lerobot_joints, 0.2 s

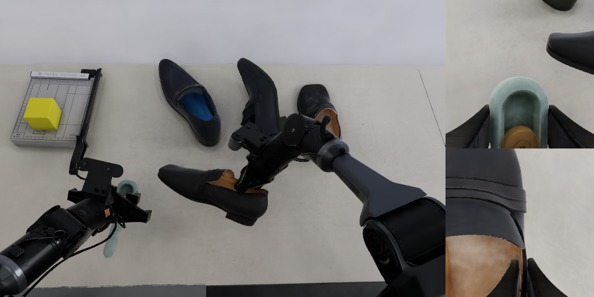R joints 23 104 -68 37 60 -44, 288 -78 115, -13 49 -86, 67 -60 -44, 5. L joints -29 67 -31 15 22 -24, 257 172 146, 56 -22 -80, -32 -95 3, 42. Camera -11 3 859, 47 -5 -88, -4 -100 4
{"right_j1.pos": 22.8, "right_j2.pos": 104.0, "right_j3.pos": -67.8, "right_j4.pos": 36.6, "right_j5.pos": 59.6, "right_j6.pos": -43.5, "right_grip.pos": 5, "left_j1.pos": -28.7, "left_j2.pos": 66.9, "left_j3.pos": -30.8, "left_j4.pos": 15.0, "left_j5.pos": 21.8, "left_j6.pos": -24.1, "left_grip.pos": 42}

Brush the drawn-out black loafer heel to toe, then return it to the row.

{"right_j1.pos": 19.0, "right_j2.pos": 114.1, "right_j3.pos": -70.8, "right_j4.pos": 46.4, "right_j5.pos": 66.4, "right_j6.pos": -57.1, "right_grip.pos": 0, "left_j1.pos": -29.4, "left_j2.pos": 67.1, "left_j3.pos": -31.3, "left_j4.pos": 15.6, "left_j5.pos": 22.4, "left_j6.pos": -24.9, "left_grip.pos": 0}
